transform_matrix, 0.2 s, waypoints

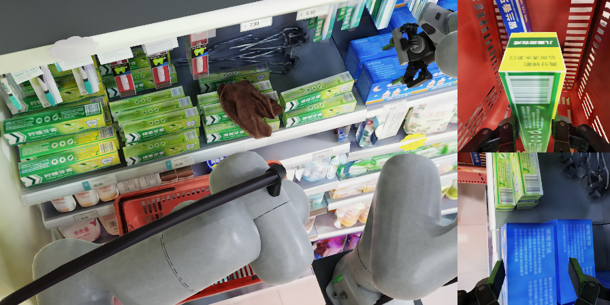R 472 -521 108, 34 41 -85, 93 -3 36, 84. L 280 32 -237, 23 30 -93, -97 0 -24, 40. Camera -268 113 1250, 47 -14 -87, -28 -96 0
right matrix: -0.121 0.933 0.339 0.472 0.910 -0.032 0.412 -0.521 0.396 0.359 -0.845 0.108; gripper: 0.084
left matrix: 0.068 -0.971 0.230 0.280 -0.954 0.003 0.298 0.032 -0.290 -0.239 -0.926 -0.237; gripper: 0.040

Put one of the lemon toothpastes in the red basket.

right matrix: -0.121 0.933 0.340 0.472 0.911 -0.032 0.412 -0.521 0.395 0.359 -0.845 0.108
left matrix: 0.090 -0.984 0.152 0.272 -0.944 -0.035 0.329 0.030 -0.318 -0.173 -0.932 -0.290; gripper: 0.001
